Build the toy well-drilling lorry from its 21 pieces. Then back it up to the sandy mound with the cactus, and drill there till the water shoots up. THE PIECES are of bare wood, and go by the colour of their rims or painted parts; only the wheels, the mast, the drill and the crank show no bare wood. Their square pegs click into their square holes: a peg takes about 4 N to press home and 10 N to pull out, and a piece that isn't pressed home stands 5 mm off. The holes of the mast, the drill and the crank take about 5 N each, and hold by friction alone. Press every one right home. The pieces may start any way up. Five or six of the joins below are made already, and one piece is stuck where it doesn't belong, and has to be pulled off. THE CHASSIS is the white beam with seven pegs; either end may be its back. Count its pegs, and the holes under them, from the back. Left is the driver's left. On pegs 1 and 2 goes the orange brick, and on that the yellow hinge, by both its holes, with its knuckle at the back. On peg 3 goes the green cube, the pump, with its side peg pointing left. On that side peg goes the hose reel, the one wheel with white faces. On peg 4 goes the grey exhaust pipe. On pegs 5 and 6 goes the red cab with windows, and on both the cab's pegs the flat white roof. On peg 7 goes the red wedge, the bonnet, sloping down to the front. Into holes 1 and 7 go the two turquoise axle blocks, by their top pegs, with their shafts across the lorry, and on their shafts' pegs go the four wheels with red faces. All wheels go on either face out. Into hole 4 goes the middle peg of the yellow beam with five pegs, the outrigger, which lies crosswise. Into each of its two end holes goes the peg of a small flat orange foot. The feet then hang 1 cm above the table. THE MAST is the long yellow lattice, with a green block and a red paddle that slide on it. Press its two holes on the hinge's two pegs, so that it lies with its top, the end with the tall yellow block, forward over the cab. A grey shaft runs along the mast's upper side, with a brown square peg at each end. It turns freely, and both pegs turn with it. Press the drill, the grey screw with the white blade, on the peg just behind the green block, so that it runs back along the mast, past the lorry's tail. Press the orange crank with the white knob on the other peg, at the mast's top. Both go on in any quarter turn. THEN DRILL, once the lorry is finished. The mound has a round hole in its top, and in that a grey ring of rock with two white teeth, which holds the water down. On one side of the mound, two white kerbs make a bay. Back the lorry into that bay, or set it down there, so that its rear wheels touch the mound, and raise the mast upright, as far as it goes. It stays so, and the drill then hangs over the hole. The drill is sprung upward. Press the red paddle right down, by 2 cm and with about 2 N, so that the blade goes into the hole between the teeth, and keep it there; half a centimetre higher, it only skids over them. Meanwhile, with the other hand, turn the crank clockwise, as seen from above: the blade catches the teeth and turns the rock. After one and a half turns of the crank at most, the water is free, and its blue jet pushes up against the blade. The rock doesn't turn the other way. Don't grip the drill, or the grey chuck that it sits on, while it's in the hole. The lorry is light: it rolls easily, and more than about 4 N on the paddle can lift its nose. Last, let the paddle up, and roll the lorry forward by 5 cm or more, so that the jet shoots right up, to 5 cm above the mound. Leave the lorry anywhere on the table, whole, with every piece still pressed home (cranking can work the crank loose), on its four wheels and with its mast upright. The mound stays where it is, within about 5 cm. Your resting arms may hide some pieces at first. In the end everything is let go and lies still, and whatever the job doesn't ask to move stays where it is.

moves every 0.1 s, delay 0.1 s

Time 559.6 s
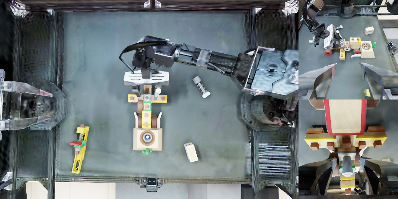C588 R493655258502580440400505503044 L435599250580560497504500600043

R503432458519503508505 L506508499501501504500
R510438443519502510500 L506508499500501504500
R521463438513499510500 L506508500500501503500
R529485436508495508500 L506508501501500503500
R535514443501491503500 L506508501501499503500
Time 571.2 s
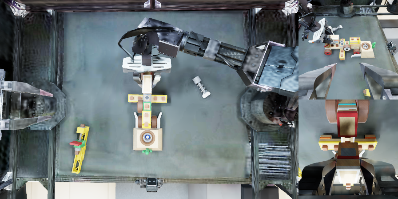C588 R493648268499586450400501504031 L435599250580560496504500600043

R499498503 L506507500501500503500
R499498502 L506508499501500504500
R499498503 L506508499501501503500
R499498503 L506508498501501503500
R499497502 L506508500500500503500
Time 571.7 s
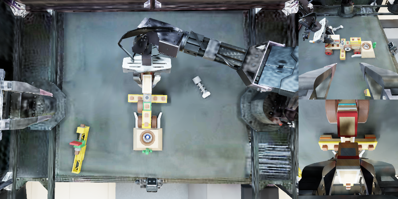C588 R493648268499586450400501504031 L435599250580560497504500600043

R499497502 L506507499500500503500
R499500502502500501490 L506508499501501503500
R499503502505501501490 L506508500501501504500
R499506501504501501490 L506508500501501503500
R499504499 L506508500500500503500
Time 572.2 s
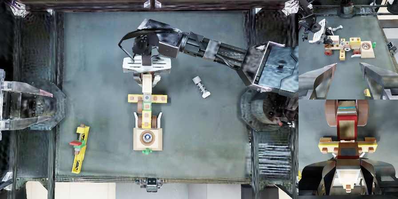C588 R493650269499588452400501504031 L435599250580560497504500600043

R499503499 L506508500501500504500
R499503501 L506508500501500503500
R498501502 L506508500500500503500
R498499504 L506508499500500504500
R499498504 L506508499501500504500
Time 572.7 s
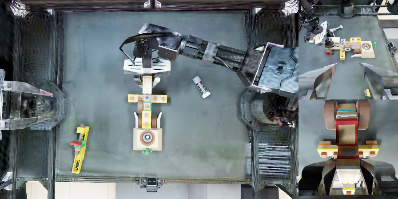C588 R493653269499588453400501505031 L435599250580560497504500600043

R499498503 L506508500501500503500
R499498502 L506507498501502503500
R499498501 L506508499501501503500
R499499501 L506508500500500504500
L506508500500500504500
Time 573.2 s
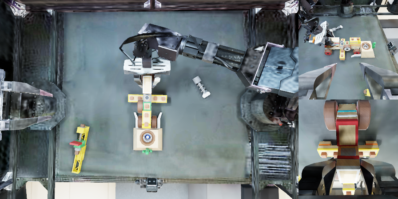C588 R493653269498588453400501504031 L435599250580560497504500600043

R499498500 L506508500500500503500
L506507501501500503500
R500498501 L506507501501500503500
R500498501 L506508500501501503500
R499497501 L506508500501500503500
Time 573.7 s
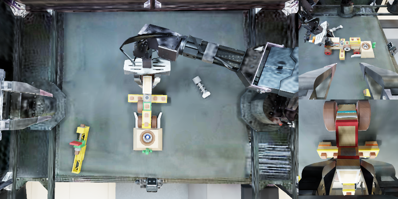C588 R493654269498588453400501505031 L435599249580560497504500600043

R499497501 L506508501501500503500
R499496502 L506508500501500504500
R499497501 L506508499501501504500
R499497501 L506508499501500504500
R499497502 L506508499500501503500
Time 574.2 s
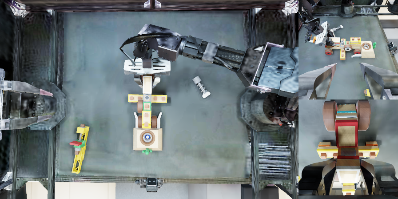C588 R493654269498588453400501505031 L435599250580560497503500600043

R499497501 L506508499501501503500
R499497501 L506508501500500503500
R499497502 L506508500500500503500
R499497501 L506508499501500504500
R499497502 L506508500501500503500
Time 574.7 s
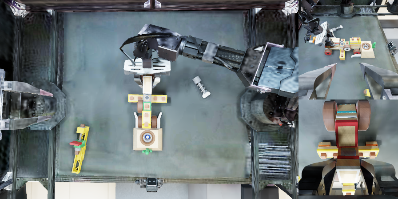C588 R493654269499588453400501505031 L435599250580560497503500600043

R499497501 L506508499501501503500
R499497500 L506508500501501503500
R499497501 L506509500500500504500
R499497501 L506508500500500504500
R499496501 L506509500501500504500
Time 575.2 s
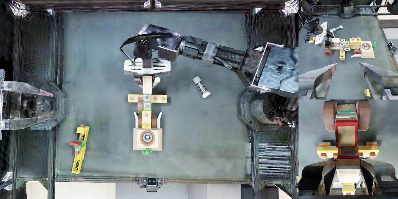C588 R493654269499588453400501505031 L435599250580560497504500600043

R499497501 L506508500501500503500
R499497501 L506508500501500504500
R499497501 L506509499500501504500
R499496501 L506508499500500503500
R499496501 L506508500500500503500
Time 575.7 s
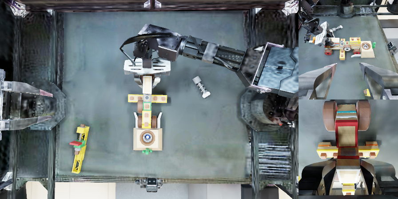C588 R493654269499588453400501505031 L435599250580560497504500600043

R499497501 L506508500501500504500
R499497501 L506509500501500504500
R499497501 L506508500501500504500
R499497501 L506508499501501503500
R499496501 L506508499501501503500
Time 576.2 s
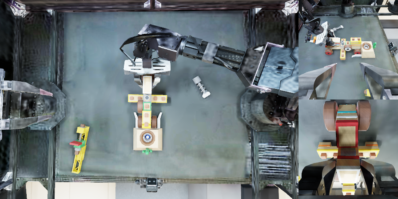C588 R493654269498588453400500504031 L435599250580560498503500600043

R499497500 L506507499501501503500
R499498501 L506508499501501504500
R499499500 L506508499500501504500
R499500501 L506508499501501503500
R500502500 L506508500501500503500
R500505500 L506507500501500503500
R501508500 L506508499501500503500
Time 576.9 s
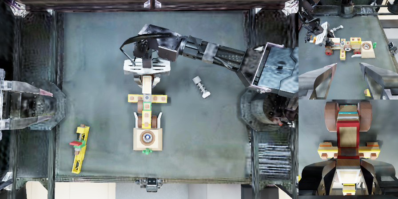C588 R492654269498588453400500504031 L435599250580560497504500600043

R501507501 L506508499500500504500
R502507501500500499490 L505508499501501503500
R502507501 L506508499501501503500
R502508503500500498490 L506508500501501503500
R502507501 L506507500501500503500
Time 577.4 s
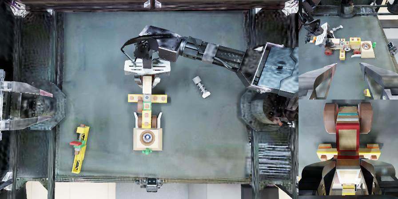C588 R492656269497589454400499504031 L435599249580560497504500600043

R502506502 L506508501500500504500
R501504501 L506508500500500504500
R501504501 L506507500500500503500
R501504501 L506508500501500503500
R501504501 L506508500501500503500
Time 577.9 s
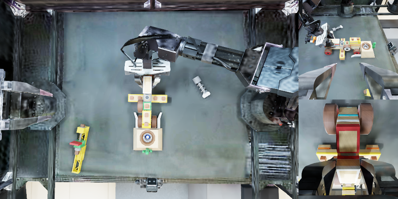C588 R493656269498589454400500504031 L435599250580560497504500600043

R501504500 L506507499501501503500
R501503502 L506508499501501504500
R501504500 L506508499500501503500
R501504502 L506508499501501503500
R501504500 L506508500500500503500
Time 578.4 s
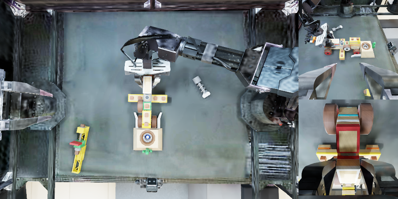C588 R493656269498589454400500504031 L435599249580560497504500600043

R501504501 L506508500501500504500
R501504501 L506508500501500503500
R501505501 L506508500501500503500
R501504501 L506508499501501504500
R503509503501500497490 L506508499500501503500
